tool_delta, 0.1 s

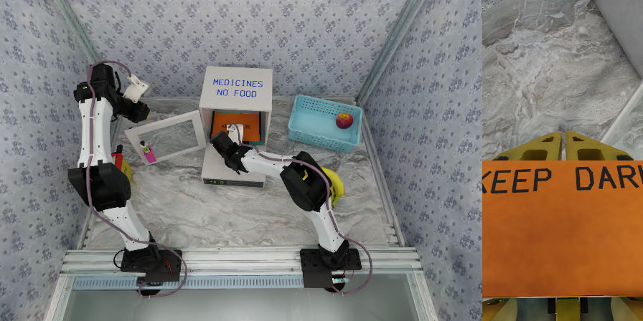R -27 888 590, 1 64 77, 100 2 -3, 54. L -334 707 603, 29 83 48, 86 0 -52, 0. Camera 978, 0 86 50, 100 0 0

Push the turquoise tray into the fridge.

R517506520496507500501
